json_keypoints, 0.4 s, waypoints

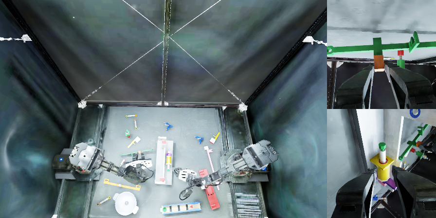R -37 -75 86, 34 67 -66, -2 71 70, 21. L 62 143 63, 75 7 -66, -17 98 -9, 13. Camera -219 19 1244, 45 -2 -89, 1 -100 2
{"right": {"points": [-77.9, -155.0, 165.4, -36.1, -89.4, 71.7, -37.1, -60.2, 100.7]}, "left": {"points": [-28.4, 134.0, 141.6, 58.9, 159.0, 61.4, 64.6, 126.2, 64.3]}}

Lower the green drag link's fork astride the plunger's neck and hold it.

{"right": {"points": [-77.9, -155.0, 165.3, -36.0, -89.6, 71.5, -36.9, -60.4, 100.5]}, "left": {"points": [-27.9, 135.6, 129.5, 60.6, 154.6, 50.0, 64.1, 135.0, 51.8]}}
